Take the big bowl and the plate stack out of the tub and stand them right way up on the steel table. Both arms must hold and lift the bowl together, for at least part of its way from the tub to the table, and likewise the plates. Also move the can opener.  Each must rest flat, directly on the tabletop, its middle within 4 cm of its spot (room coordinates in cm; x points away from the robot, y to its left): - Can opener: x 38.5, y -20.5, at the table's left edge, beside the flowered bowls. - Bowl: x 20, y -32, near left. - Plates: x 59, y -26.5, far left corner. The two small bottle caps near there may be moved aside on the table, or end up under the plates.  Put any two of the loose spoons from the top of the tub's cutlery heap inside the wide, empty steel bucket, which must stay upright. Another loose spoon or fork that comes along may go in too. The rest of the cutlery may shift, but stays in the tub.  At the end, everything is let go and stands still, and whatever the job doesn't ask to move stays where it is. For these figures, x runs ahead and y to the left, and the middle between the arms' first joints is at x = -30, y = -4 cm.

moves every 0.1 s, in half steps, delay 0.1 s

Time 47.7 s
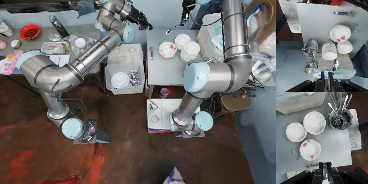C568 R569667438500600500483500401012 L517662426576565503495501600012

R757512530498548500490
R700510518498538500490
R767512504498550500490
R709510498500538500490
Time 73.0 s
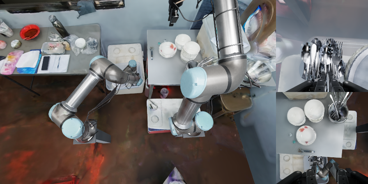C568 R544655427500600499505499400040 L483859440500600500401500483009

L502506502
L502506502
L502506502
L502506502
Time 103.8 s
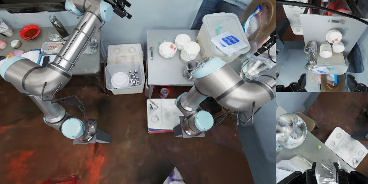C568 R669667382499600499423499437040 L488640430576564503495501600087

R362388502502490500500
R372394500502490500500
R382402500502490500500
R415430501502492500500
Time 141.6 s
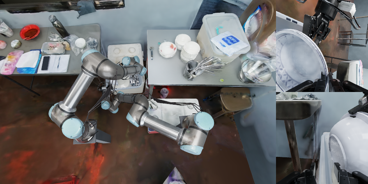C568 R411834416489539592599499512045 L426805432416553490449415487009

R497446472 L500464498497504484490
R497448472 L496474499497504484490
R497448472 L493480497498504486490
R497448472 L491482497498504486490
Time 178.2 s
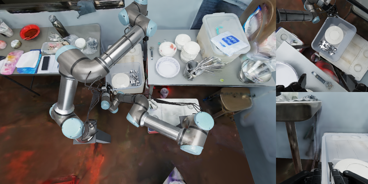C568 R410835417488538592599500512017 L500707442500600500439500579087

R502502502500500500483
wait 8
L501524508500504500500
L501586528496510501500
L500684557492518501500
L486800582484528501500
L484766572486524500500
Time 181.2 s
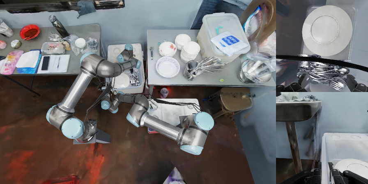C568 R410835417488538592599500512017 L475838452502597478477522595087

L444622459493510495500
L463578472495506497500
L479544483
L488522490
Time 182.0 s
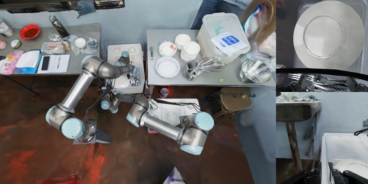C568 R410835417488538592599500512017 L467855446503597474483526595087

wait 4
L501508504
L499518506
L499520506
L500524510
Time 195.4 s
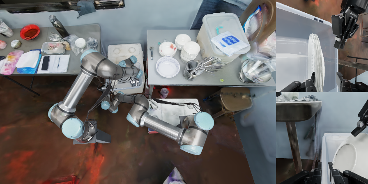C568 R410835417488538592599501513017 L433825435433574492427432491047

R503500504 L494492501
L494492503
L494492501500500502500
L492492501
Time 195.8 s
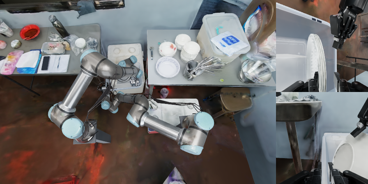C568 R410835417488538592599500513017 L432824435432573491427432491037

L492492501501500504500
L494492501
L494492501500500502490
L498494502500500502490
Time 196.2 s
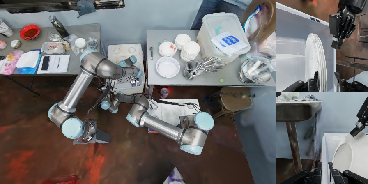C568 R410835417488538592599500513017 L431824435431572491429431491037

L498494502500500500490
L500494502
L500496502
L502496502
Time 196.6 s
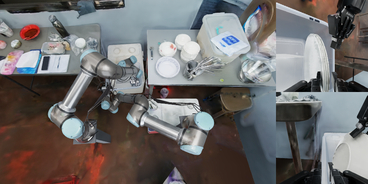C568 R410835417488538592599500513017 L430824435431572491429430491027

hold
hold
hold
hold
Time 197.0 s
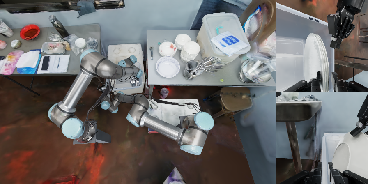C568 R410835417488538592599500513017 L431823435431572491428431491027

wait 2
L500502500500500500472
L500502500500500500472
L500502500500500500472
hold
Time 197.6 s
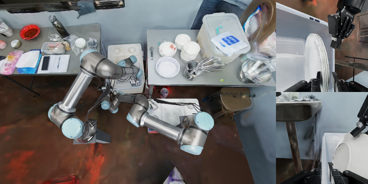C568 R410835417488538592599500513017 L431823435431572491428431491019

L498502498500500502481
L498500498500500502481
L498500498500500502481
hold
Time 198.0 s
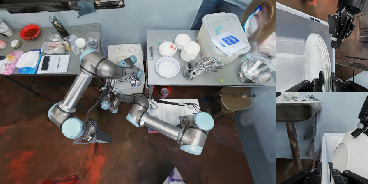C568 R410835417488538592599500513017 L431823435431572491428431491019

hold
hold
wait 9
R502500502500500498523 L502492500
R502500502500500498523 L506480501
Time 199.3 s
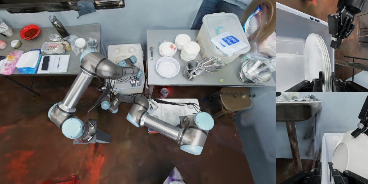C568 R410835417488538592599500513017 L431823435431572492429430491019

R503488493500500498523 L508468501499500496490
R503476483500500498523 L511454502501500494490
R504444465500500500515 L511440506502500486490
R501416447 L509430506503500481490
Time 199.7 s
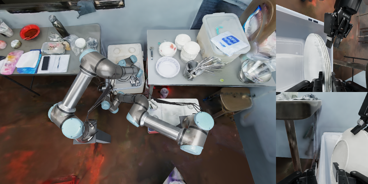C568 R411834416489538592599499513040 L431820435432572491428431491019

R526406441507490505510 L505424507503500473490
R552400440512480508510 L501420508505500469490
R561420455514476510510 L501432508503500471490
R562438469514474510510 L499442506504500475490
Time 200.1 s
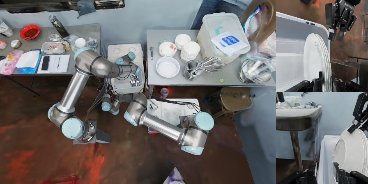C568 R415824409484536592599501517049 L432812436439579492421439490019

R558456484514476510500 L499454506502500479490
R554468493514478508500 L499460506503500481490
R548474496514480508500 L499464506503500483490
R538480497511484506500 L501470506503500485490
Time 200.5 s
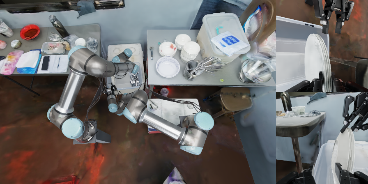C568 R422820407474530592596503527050 L431807436446584493417446490019

R538482499511484506500 L501474506502500487490
R536482500509484506500 L501476504502500487490
R538482499509484506500 L501476504502500489490
R536482500509484506500 L501478504502500489490
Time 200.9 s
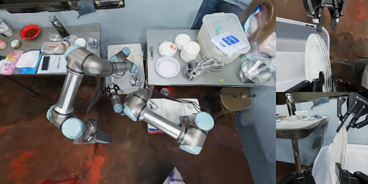C568 R426819407468526591594504533050 L431804436450586493414449490018

R535482500509486506500 L501478504502500489490
R533484500509486506500 L501480504502500489490
R529484501509488505500 L501482504503500491490
R520488500507490503500 L501484504501500494490
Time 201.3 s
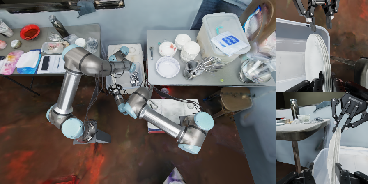C568 R430817407461522590592505538050 L431803436453588494413453489018

R518490501505492503500 L501486504
R518492499505492503500 L501486504501500494490
R518492499505492503500 L501486504
R518492499505492503500 L501488504501500494490
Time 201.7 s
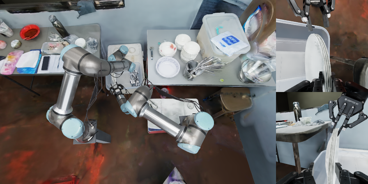C568 R433816407457519588590505542050 L431801436455589494412454489018

R518494499505492503500 L501488504
R516494499504494501500 L503488504
R516496499502494502500 L503488504
R514496500 L503488504501500496490
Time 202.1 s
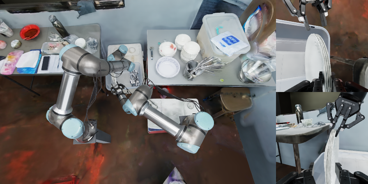C568 R435816407455517588589505545050 L431801437456590494411456489018

R512496500502496502500 L503490504
R512496498 L501490504
R510494498502496502500 L501490504
R510496498 L501490504501500496490
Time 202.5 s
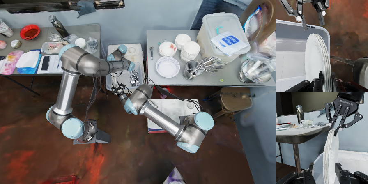C568 R436815407453516587588505546050 L431800437457590494411456489018

R508498499 L501492504
R506498499502496502500 L500492502
R506496499 L500494502
R506496499 L500494500502500498490
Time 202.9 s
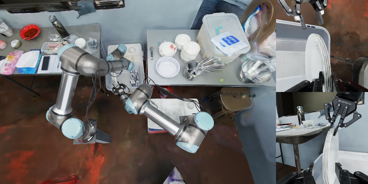C568 R437815407452515586588506548050 L431799437458591494410458489018

R508498499502496502500 L500494500
R508498501 L500496500501500496490
R510498500 L500496500
R510498500502496502500 L500496500
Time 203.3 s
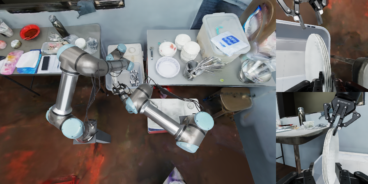C568 R438815407451514586587506549050 L431798437459591495410459489018

R508498499
R506498499
R504498499
hold
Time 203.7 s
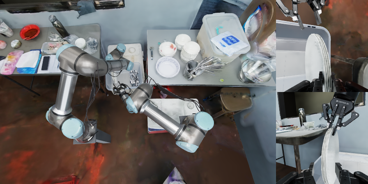C568 R439815407450513585586506550050 L431798437460592495409460489018

hold
hold
hold
hold
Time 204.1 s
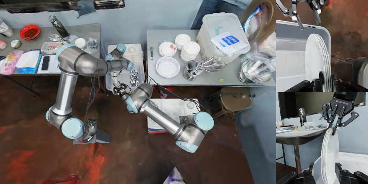C568 R439815407449513585586506550050 L431798437460592495409460489018

hold
R495496507498500498500
R492494514495500497500
R489492518493498497500
R487492520493498497500
R487494520494498499500
R487494520
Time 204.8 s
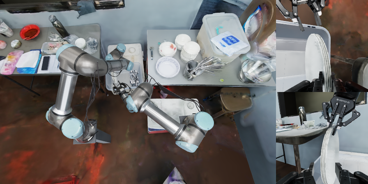C568 R438814409449516585586506551050 L431798437460592495409460489018

R487496519496500499500
R491496516
R490496514
R490496514
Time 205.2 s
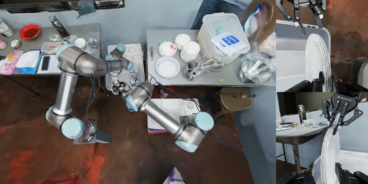C568 R437814411449518584586506551050 L431798437460592495409460489018

R490498514
R492498514
R492498512
R494500511
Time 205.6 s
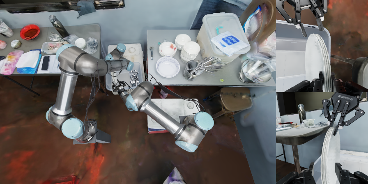C568 R436814412449518584586506551050 L431798437460592495409460489018

R494502509
R495502507
R497504507
R497504507
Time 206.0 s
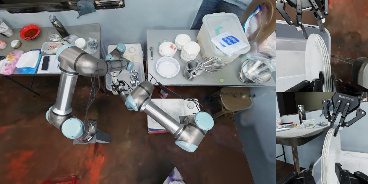C568 R436814413449518584586506551050 L431798437460592495409460489018

R497504507
R495506507
R495506507
R495506507
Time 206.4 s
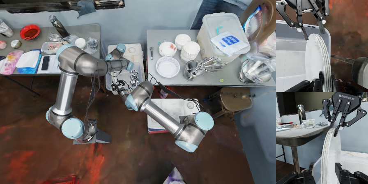C568 R435814414449518584586506551050 L431798437460592495409460489018

R497506507
R497504507
R497504507
R497504505500500500460
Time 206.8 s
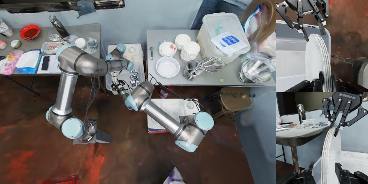C568 R435814415449518584586506551050 L431798437460592495409460489018

R498504502500500500460
R498504502500500500460
R500504500
R500504500500500500464
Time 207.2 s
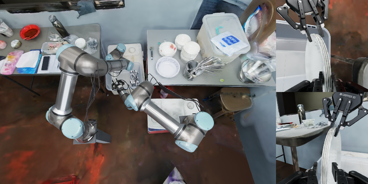C568 R434814416449517584586506551020 L431798437460592495409460489018

R500504500500500500480
R500502500500500500482
R500502500500500500482
R500502500500500500482
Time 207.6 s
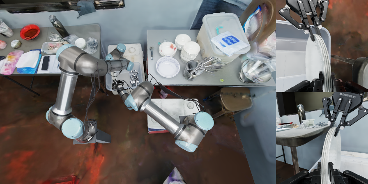C568 R434814416449517584586506551018 L431798437460592495409460489018

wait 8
R494484499 L494482501502500498490
R488468500501500496490 L486464500
R476434500503500493490 L472428501505498493490
R464402502505498491490 L460396501507498493490
R458378501508498488490 L449374499508498488490
R456364502510496486490 L445358498509498484490
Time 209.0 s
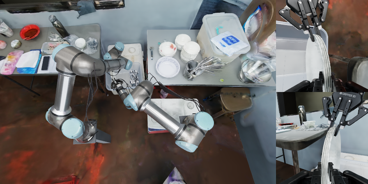C568 R431807416449517584586503551017 L428790437462592496408462488018

R464360500512496476490 L444356496512496476490
R473360499513494467490 L448356493512494465490
R491378497513492457490 L460376491515492457490
R505394495514490451490 L470394489514490451490
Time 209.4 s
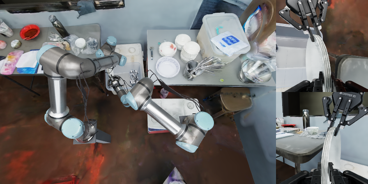C568 R427792416449518584585494552017 L422775436470595499406471485018

R517410495513490447490 L480414487515488447490
R526422496513488445490 L485426486515488445490
R532428494513488445490 L490436488515488445490
R534430496513488445490 L494440487514490443490
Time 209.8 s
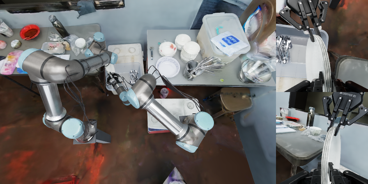C568 R429781416451524583579473555017 L419764435491600504402492480018

R536432496515488445490 L496444489514490443490
R538432495515490445490 L498446488516490442490
R538432497515490445490 L500448488516490442490
R540430497514490443490 L502448487517488444490
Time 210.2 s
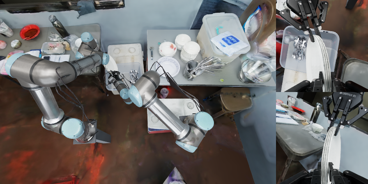C568 R433773415453532583566451556017 L419758433517598510405519475018

R538436499513490449490 L503452491515488449490
R535440500510490456490 L505458493512490455490
R533446502510490462490 L506462497512490461490
R527456503509492468490 L504468499511492470490
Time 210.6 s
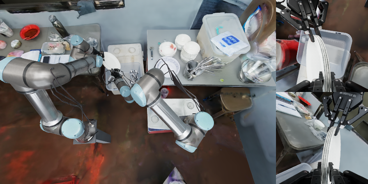C568 R438765415457537582552435556017 L419753431536592516412540472018

R525460506509492472490 L504470501511492472490
R526462510510492474490 L505470505510492474490
R526460512510492474490 L507470507512490474490
R529460513510490474490 L507468507512490474490
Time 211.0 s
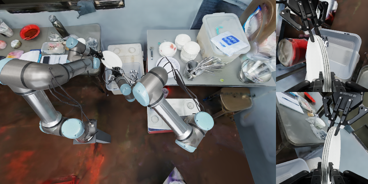C568 R441761416458538582542428555017 L420750431546586521419550471018

R524470510507492481490 L505476507509492480490
R524470512507492483490 L507478507509490482490
R525470514507492483490 L508478509509490484490
R525468518507490483490 L508476511509488482490
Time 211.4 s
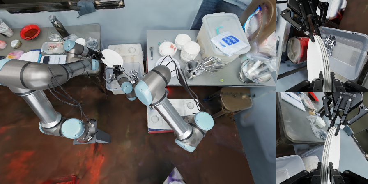C568 R443757418459539582534423554017 L422747431553581525424558470018

R528466519509490480490 L510474512509488482490
R528466519509490482490 L508474513509488482490
R528466521509490482490 L511474514509488482490
R528466521509490482490 L511474516509488484490
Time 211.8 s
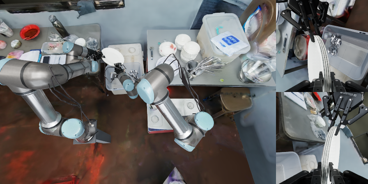C568 R446754420458539582526419553017 L423745432557577530430564469018

R528466523507490483490 L511474516511488484490
R529466525507488484490 L511474518511488484490
R529466525507488484490 L511474518511488484490
R526470522508490486490 L511478516510488486490
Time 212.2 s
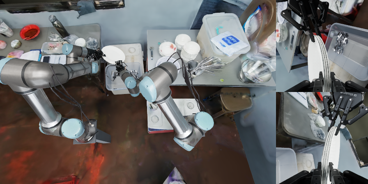C568 R449749423457540581517415551017 L425742434560571536436570468018

R527470524508490486490 L511478516510488486490
R527470524508490486490 L511478516508488486490
R529468525508490486490 L513476516510488486490
R529468525507490484490 L513476518510488486490
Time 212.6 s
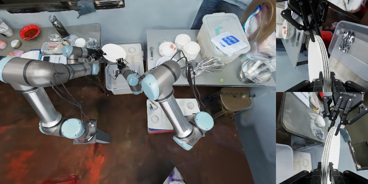C568 R452746426455539580510413548017 L427740436563566541442575468018

R529466527509488484490 L515476518510488486490
R529468525508490486490 L513478518510488488490
R529468525508490486490 L513478518508488488490
R529468525508490486490 L513478518508488486490
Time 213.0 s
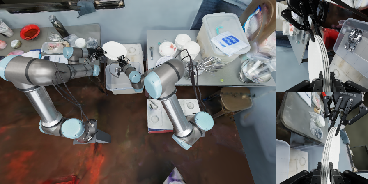C568 R455742429454539579503411546017 L430737437564561546448579468018

R529468527508490486490 L513476518510488486490
R529466527510490486490 L513476518510488486490
R529466527508490486490 L513476518510488486490
R527468526508490486490 L513478518508488488490
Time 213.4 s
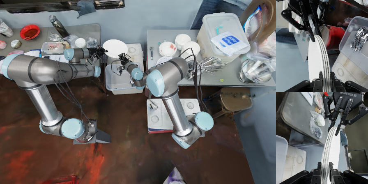C568 R457739432452539579497410543018 L431735439565556551453583468018

R522474521506492489490 L511482514506490491490
R522476521506492489490 L509484515506490491490
R520478519506494491490 L508486513506490491490
R519478517505494491490 L508486513506492491490
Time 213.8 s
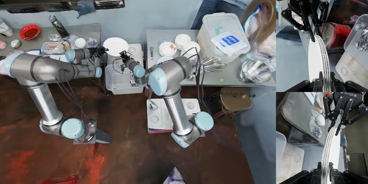C568 R460736435451540578490409540018 L434733441566552555459586469018

R519480517505494491490 L506486511507492493490
R519480515505494493490 L506486511505492493490
R517482515505494493490 L506486511505494493490
R517482513505496493490 L506488509505494495490
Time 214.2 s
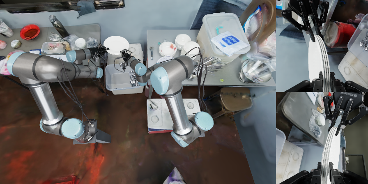C568 R461734437450540577486409538018 L435731442566548558463588469018

R514484512503496493490 L504488510505494495490
R514484512503498493490 L504490510505494495490
R514486510503498495490 L504490510503494495490
R512488510 L501492508503496495490
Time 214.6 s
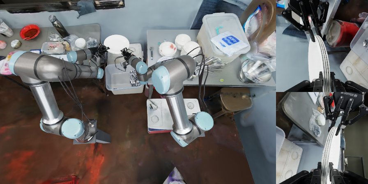C568 R463732438450540577483408536018 L436730443566546560465589470018

R512488508503498495490 L501492508503496495490
R509490506 L499492506
R509490506 L499492506
R509490506 L499492506
